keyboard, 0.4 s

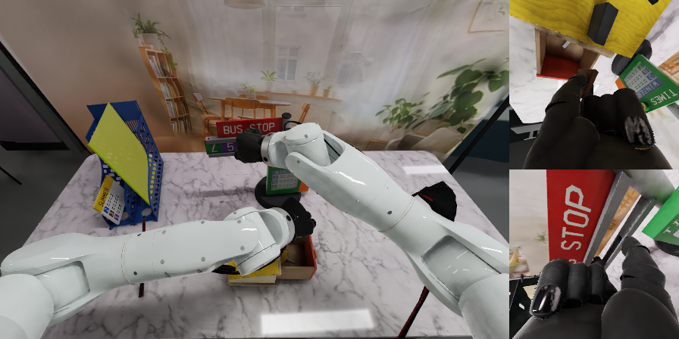R -6 432 509, 9 77 63, 97 8 -24, 54, tips 4 -103 205, 11 -173 203, -3 -121 122, 12 -123 89, 27 -118 103. L 108 552 280, 24 97 -6, 43 -5 90, 7, tips -3 132 210, -14 145 195, -22 118 121, -8 119 114, 8 117 107. Camera 704, 0 73 68, 100 0 0

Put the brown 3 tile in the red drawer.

R> z3 L> d1 f30 x7
